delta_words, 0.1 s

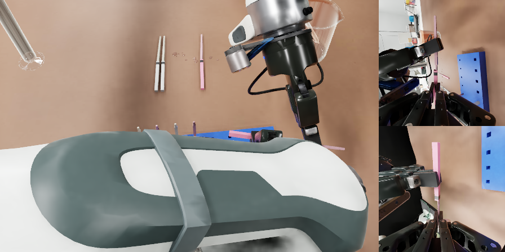R 164 538 296, 25 59 -77, 11 77 63, 4. L 81 534 299, 0 46 89, -8 88 -46, 6. Camera 706, -4 85 52, 100 5 0

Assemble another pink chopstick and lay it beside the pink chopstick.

R left 1 tipaway 0 close 4 L right 9 down 1 near 2 tipaway 0 close 6
